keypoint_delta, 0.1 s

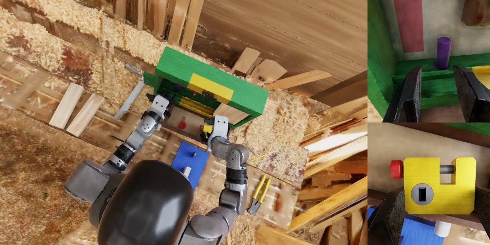R 236 791 147, 6 91 42, 99 -1 -13, 62. L 76 764 295, 49 19 85, 87 0 -50, 30. Camera 857, 16 96 23, 99 -16 0

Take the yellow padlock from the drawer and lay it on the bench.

R511485464558495506475494509 L491490479507497496500497502
